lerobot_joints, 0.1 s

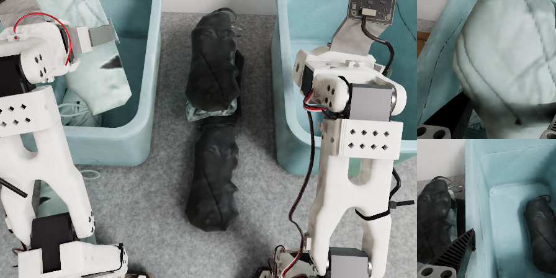R joints 0 -15 -14 74 -94, 251 -139 220, 73 -4 -68, -13 -99 -9, 84. L joints -18 -5 -37 82 -87, 262 161 246, 74 16 -66, 20 -98 -1, 67. Camera 1 -2 563, 40 -1 -92, 0 -100 1
{"right_j1.pos": -0.3, "right_j2.pos": -15.3, "right_j3.pos": -14.0, "right_j4.pos": 73.6, "right_j5.pos": -93.9, "right_grip.pos": 76, "left_j1.pos": -18.4, "left_j2.pos": -4.5, "left_j3.pos": -37.1, "left_j4.pos": 82.2, "left_j5.pos": -87.5, "left_grip.pos": 60}

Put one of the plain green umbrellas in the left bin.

{"right_j1.pos": -11.2, "right_j2.pos": -6.3, "right_j3.pos": -20.8, "right_j4.pos": 70.7, "right_j5.pos": -96.6, "right_grip.pos": 80, "left_j1.pos": -20.4, "left_j2.pos": 7.2, "left_j3.pos": -34.8, "left_j4.pos": 77.0, "left_j5.pos": -96.0, "left_grip.pos": 36}
